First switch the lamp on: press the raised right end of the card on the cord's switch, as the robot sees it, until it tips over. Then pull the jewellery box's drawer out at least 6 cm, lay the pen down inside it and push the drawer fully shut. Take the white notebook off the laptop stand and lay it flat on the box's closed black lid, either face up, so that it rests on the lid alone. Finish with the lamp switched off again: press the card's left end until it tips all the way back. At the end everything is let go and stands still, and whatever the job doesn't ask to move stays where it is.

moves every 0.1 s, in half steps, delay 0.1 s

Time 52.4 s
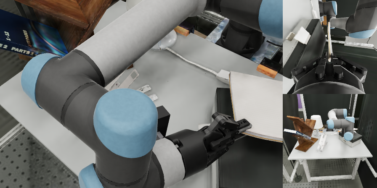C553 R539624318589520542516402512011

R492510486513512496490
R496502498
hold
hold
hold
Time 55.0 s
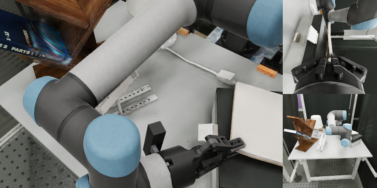C553 R538633316590524537522403509022

R493510495484500536508
R485504492487500531500
R482496492489500524500
R482492492492500518500
R482494492492500515500
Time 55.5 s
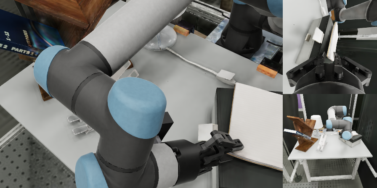C553 R535635315582546534542411517030

R485496492492500515500
R486496494492500515500
R486494494492500515500
R487494495495500513500
R492494497495500510500
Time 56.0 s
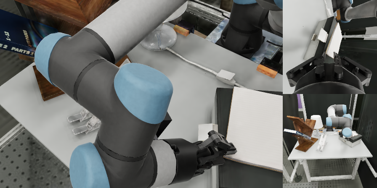C553 R531636313577556532551417521030

R492482497497500506500
R490470495
R486462494
R490472495
R494484497
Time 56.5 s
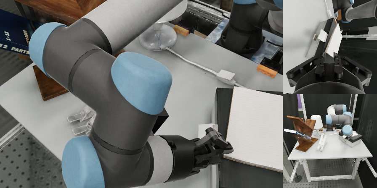C553 R529632312576558531553418522030

R499494499
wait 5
R501496504501500501500
R502494514504502507500
R505488528505504514500
R508484544508506523500
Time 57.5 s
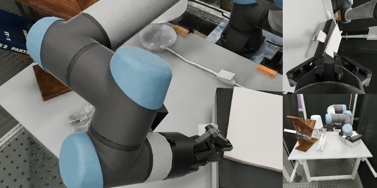C553 R529631314574560531557420520030

R512480560510510529500
R516482573511512533500
R519486586511516539500
R524490597512520543500
R530498606512524546500
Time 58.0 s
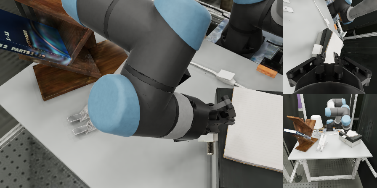C553 R532628331559575531577437507030

R534506613511526547500
R536516616508528547500
R536524616507530546500
R538532612505530544500
R537536605504530543500
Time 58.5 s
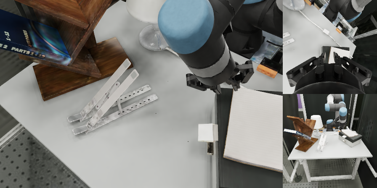C553 R540632356535590527593468484030

R534540596503530538500
R531540583500528533500
R526536569500522527500
R521528552498516521500
R511518533498510513500
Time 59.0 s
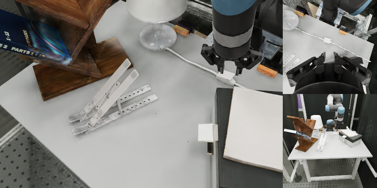C553 R546641374516596523594492466030

R506508516500506506500
R501502504
hold
hold
hold
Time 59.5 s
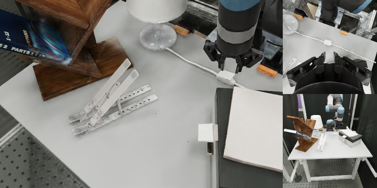C553 R547642376515596522593494463030

R505508506497504503500
R515526519490514509500
R527550538482526516500
R536568548476536522500
R539576551475538523500
R535572544477534519500
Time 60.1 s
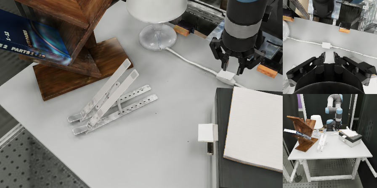C553 R553653384505600507584499446030

R524552529484524512500
R512526513491512505500
R503506503
hold
hold
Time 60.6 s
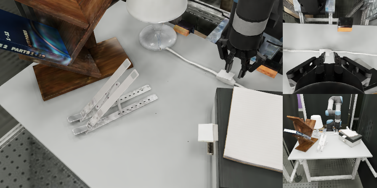C553 R556659387500600500578500438030

hold
hold
R503504500500500500470
R503508500500500500470
R503510500500500500473
R500510500500500500489
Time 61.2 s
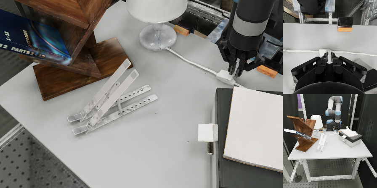C553 R556660387500600500578500438001

R500510500
R500510500
R501508501
R501508501
R503508500
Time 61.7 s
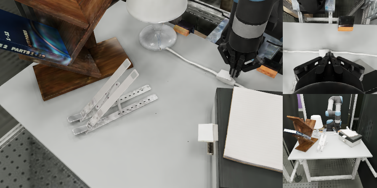C553 R556662387500600500578500438001

R501508499
R500508500
R501508501
R501508501
R503508500
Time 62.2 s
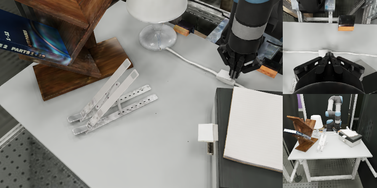C553 R556663387500600499578500438001

R501508501
R503508500
R501506501
R500504500
hold
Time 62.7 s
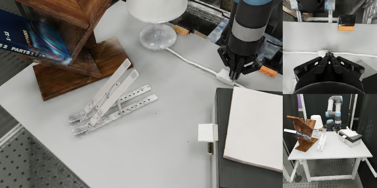C553 R556664387500600499578500438001

hold
hold
hold
R503490500500498500540
R504478499500498500540
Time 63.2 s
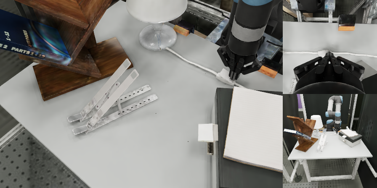C553 R556664387500600500578500438003

R504466496500498500540
R503464494500500500540
R502474496500500500540
R503474497500500500540
R503472494500500500531
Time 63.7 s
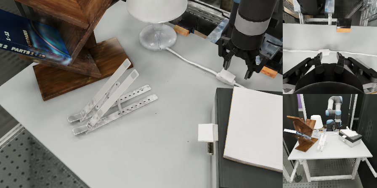C553 R557658387501600500579500438066

R503462494500500500519
R503462494499500501507
R502472496
R500484497
R499494499
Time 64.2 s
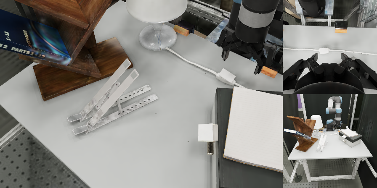C553 R558652386500600500579500438085

R499496499
R499496499
R499496499
hold
hold
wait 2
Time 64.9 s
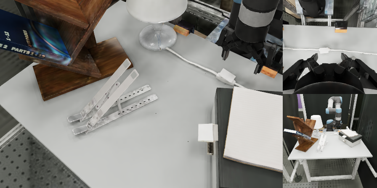C553 R558652386500600500579500438085

hold
hold
hold
hold
hold
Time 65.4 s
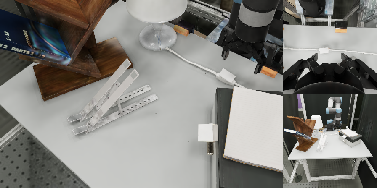C553 R558652386500600500579500438085

hold
hold
hold
hold
hold
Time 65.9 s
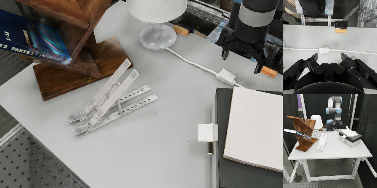C553 R558652386500600500579500438085

done
